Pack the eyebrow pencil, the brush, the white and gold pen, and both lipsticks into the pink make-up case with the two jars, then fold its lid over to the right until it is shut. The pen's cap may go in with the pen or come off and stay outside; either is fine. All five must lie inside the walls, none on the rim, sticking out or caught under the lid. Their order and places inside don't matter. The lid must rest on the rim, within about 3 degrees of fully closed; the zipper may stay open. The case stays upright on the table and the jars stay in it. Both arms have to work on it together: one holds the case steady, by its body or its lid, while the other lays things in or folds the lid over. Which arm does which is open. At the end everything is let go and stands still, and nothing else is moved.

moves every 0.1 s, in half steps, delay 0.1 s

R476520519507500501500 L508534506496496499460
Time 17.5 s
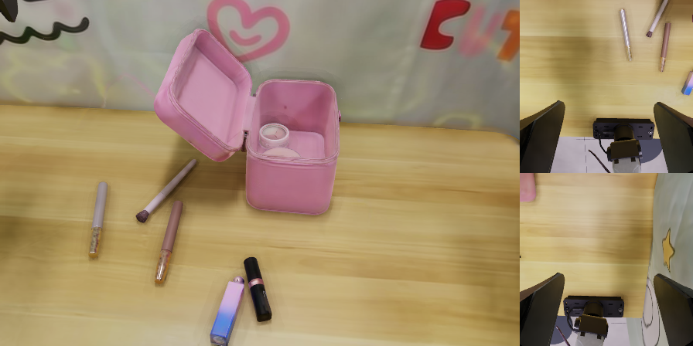C542 R577533334501587550600501496087 L440537344501590543600502493087

R451540537514502499500 L512570513493490499460
R421560559524504499500 L521608518487486500475
R411554577538510495500 L525616526492480501500
R414546592548516496500 L523614535499476502500
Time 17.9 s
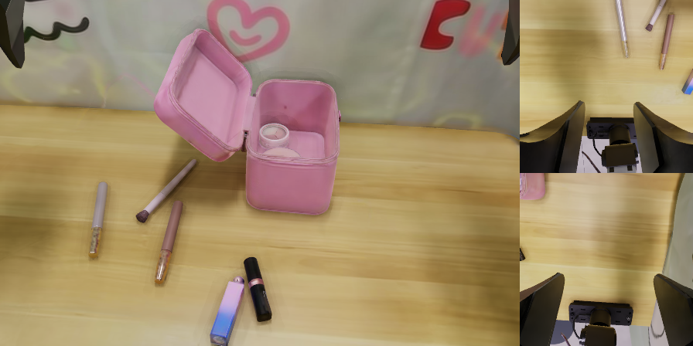C542 R565546338497587550600502502087 L444554344502595531600499495047

R418542603552518497500 L520614541500472503500
R420540610554520498500 L521616544500472503500
R417540613554522498500 L521624547499472502500
R417534610555520500500 L518624541499476502500
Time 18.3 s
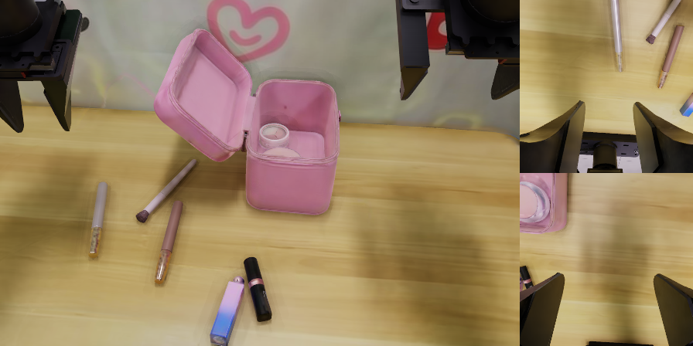C542 R549560349500578562600499501087 L448575348499597526600499505047

R420536610551520501500 L513614537499478502500
R432532599546520502500 L508590531503484503500
R441524591543520502500 L505576528506488502500
R454510576539516504500 L503548518506492502500
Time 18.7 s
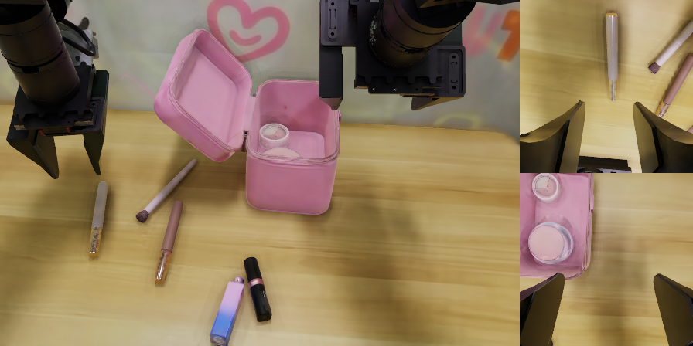C542 R536570360504567574600497497087 L450592351498597523599499512047

R464502564533514504500 L500524513505494504500
R482492545526512504500 L499506510503496503500
R493486530519510503500 L499504504
R499486520514510502500 L500504497
